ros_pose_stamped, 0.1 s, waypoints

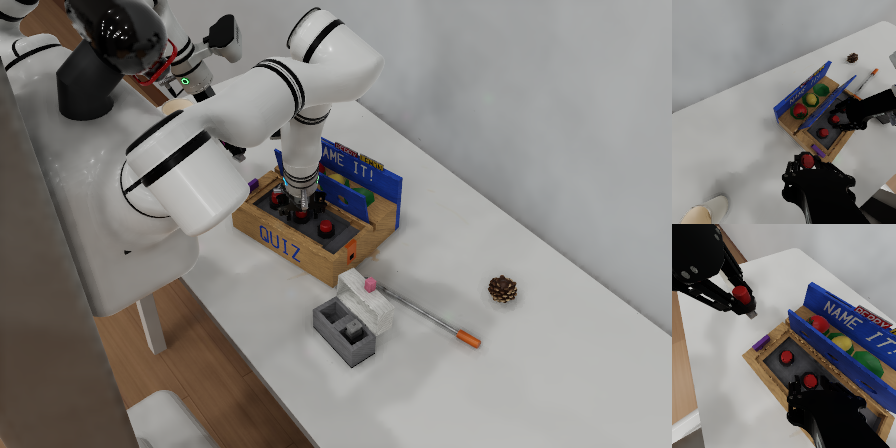R 351 43 73, 25 35 -90, 82 -58 0, 43. L 324 207 156, 30 -22 -93, -58 -82 0, 32. Camera -260 -773 1032, 46 55 -70, 76 -65 0
right_pose: {position: {x: 0.3508, y: 0.0427, z: 0.0731}, orientation: {x: -0.866, y: -0.450, z: -0.195, w: 0.099}}
right_gripper: {position: 0.0428}
left_pose: {position: {x: 0.3238, y: 0.2066, z: 0.1561}, orientation: {x: 0.936, y: -0.298, z: 0.181, w: 0.057}}
left_gripper: {position: 0.0316}

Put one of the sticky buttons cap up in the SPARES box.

right_pose: {position: {x: 0.3501, y: 0.0426, z: 0.0727}, orientation: {x: -0.866, y: -0.450, z: -0.192, w: 0.100}}
right_gripper: {position: 0.0000}
left_pose: {position: {x: 0.3236, y: 0.2065, z: 0.1561}, orientation: {x: 0.936, y: -0.297, z: 0.180, w: 0.057}}
left_gripper: {position: 0.0000}
